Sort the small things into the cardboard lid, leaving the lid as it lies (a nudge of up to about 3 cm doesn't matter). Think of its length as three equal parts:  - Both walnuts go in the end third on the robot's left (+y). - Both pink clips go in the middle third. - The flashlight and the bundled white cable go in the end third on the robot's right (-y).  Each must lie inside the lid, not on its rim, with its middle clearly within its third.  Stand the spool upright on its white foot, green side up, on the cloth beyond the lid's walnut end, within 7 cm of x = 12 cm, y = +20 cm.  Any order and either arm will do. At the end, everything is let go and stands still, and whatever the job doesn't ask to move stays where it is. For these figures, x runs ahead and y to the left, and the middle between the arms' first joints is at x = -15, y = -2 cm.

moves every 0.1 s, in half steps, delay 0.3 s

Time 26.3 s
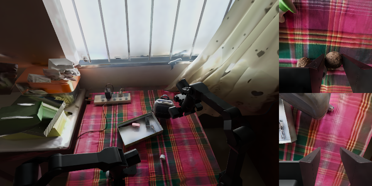C545 R564680381496599513594499533035 L477699309502600501519500402026

L517470632503486492490
L517486632505490490490
L519496632505492490490
L517526610505496492490
L513550587504498494490
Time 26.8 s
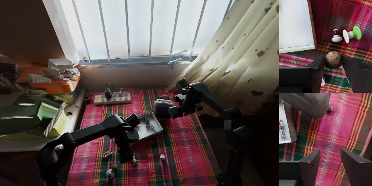C545 R564680381496599513594499533035 L482691341509600503533500405026

L508556549
L504548522500502498490
L503536506
L502528502
L500514500
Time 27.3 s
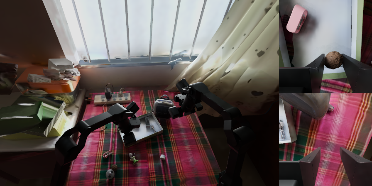C545 R564680381496599513594499533035 L485701359513599505534500406026

hold
hold
hold
hold
hold
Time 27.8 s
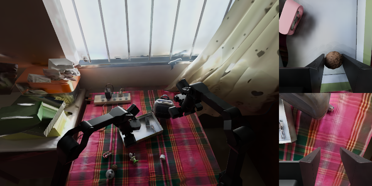C545 R564680381496599513594499533035 L485705359513599505534500406026

L500498500500500500527
L502496500500500500527
L498476500500498500520
L494456497
L487422483494480501500
L482400470490464505500
L475400446485454507500
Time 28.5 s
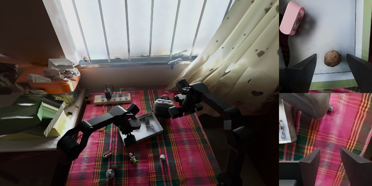C545 R564680381496599513594499533035 L485701359513599505534500406052

L468412423483452509500
L466440405485452511500
L465462391485452513500
L464498383487456513500
L464524383489460515500
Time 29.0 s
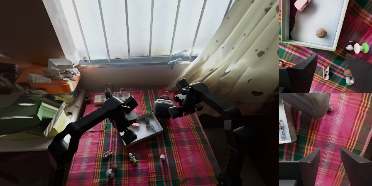C545 R564680381496599513594499533035 L478678345506600497566493425052

L468564403491462515500
L476588426493464515500
L485582459495476510500
L494562481498490504500
L498530496
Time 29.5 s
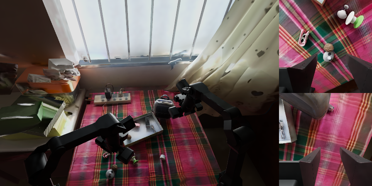C545 R564680381496599513594499533035 L470687319496599488588498452052

L498512498
hold
hold
hold
hold
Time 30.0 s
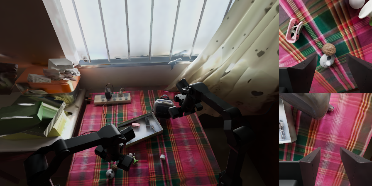C545 R564680381496599513594499533035 L470695317494599488590500456052

L498518498
L498538498
L498546498
L500546498
L498536498
L498526498
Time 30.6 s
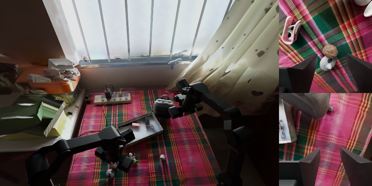C545 R564680381496599513594499533035 L469701316494599488590500456052

L500512498
L500504500
hold
hold
hold
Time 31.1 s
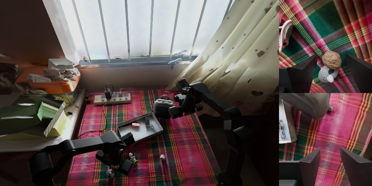C545 R564680381496599513594499533035 L469706316494599488590500456052

hold
L500500502502498500466
L500502500500498500466
L500500500500500500479
L502500500500500500491
L500500500500500500491
L500500502500500500491
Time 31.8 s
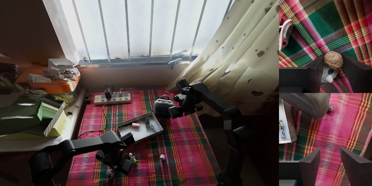C545 R564680381496599513594499533035 L469706316494599488590500457027

L503482512500498500490
L508462527502494500490
L518446570506494495490
L525444605511494493490
L529452631517496489490
L529460635519498490490
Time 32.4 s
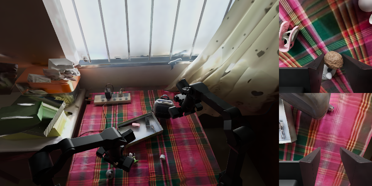C545 R564680381496599513594499533035 L471700321496599489592499460027

L530476639521502492490
L528486641521504494490
L526514625518504496490
L523534612516504495490
L514546569512504497490
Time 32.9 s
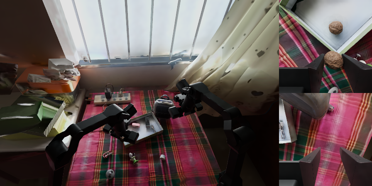C545 R564680381496599513594499533035 L478693356504600505592498460027

L507548537508504499490
L503538512
L502530504
L500514502
L500506502
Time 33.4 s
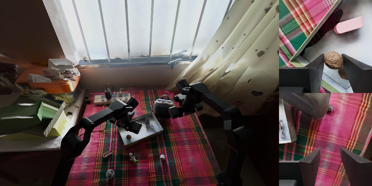C545 R564680381496599513594499533035 L482703371506599513590500457027

hold
hold
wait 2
L502498500500500500518
L500498500500500500518
L498478496500502500514
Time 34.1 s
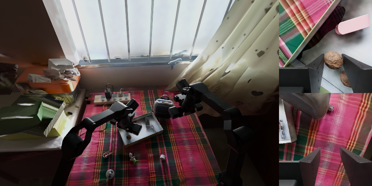C545 R564680381496599513594499533035 L482705371506599513590500457027

L495458494
L482426472502514496500
L468410451503524494500
L448428421504534494500
L438454404504538496500
